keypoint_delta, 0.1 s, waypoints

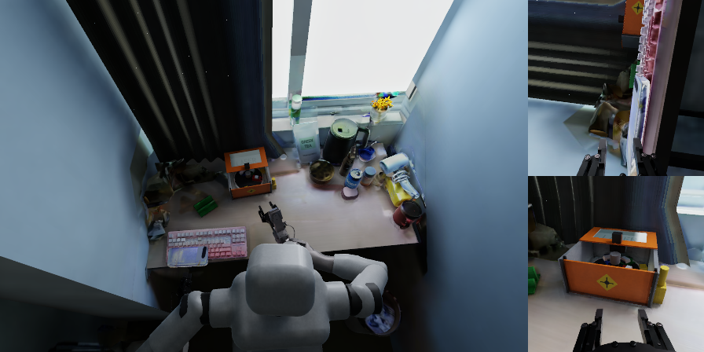R -19 1240 553, -39 24 89, 92 0 40, 44. L -348 1275 257, 9 -10 99, 12 99 9, 33. Camera 1335, -2 87 50, 100 2 0

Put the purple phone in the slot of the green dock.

R500500500496500498504500502 L475523514506516499517506502
